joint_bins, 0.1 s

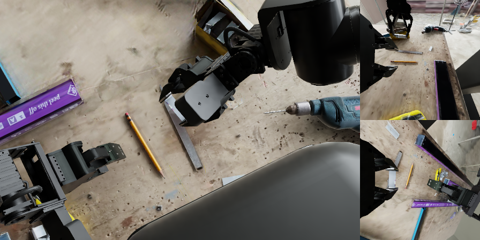R joints -54 -52 97 -114 -14 18 29, 322 -46 108, 1 61 -80, 92 30 24, 49. L joints -75 59 -122 -113 -39 -17 -16, 286 100 114, 2 -61 -80, -8 79 -61, 45. Camera 162 20 898, 17 -8 -98, -41 -91 0

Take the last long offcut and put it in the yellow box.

117 134 134 120 137 160 138 70 131 134 131 125 130 132 104 109
